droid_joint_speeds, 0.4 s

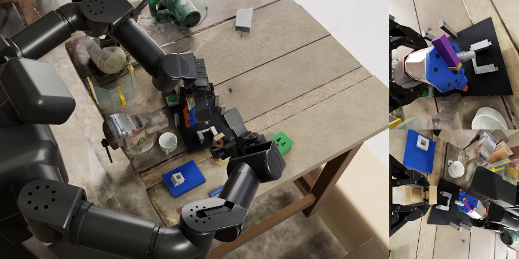R joints -89 -43 104 -77 -46 6 59, 507 -94 77, -9 63 -77, 99 14 0, 35. L joints -101 14 -119 -86 5 53 -72, 547 123 66, 18 35 -92, -93 36 -5, 72. Camera 103 -640 1211, 27 47 -84, 87 -49 0

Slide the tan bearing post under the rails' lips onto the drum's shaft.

[0.01, -0.09, -0.06, -0.44, -0.31, 0.55, -0.64, 1.00, 0.00, 0.00, 0.00, 0.00, 0.00, 0.00, 0.00, 0.70]
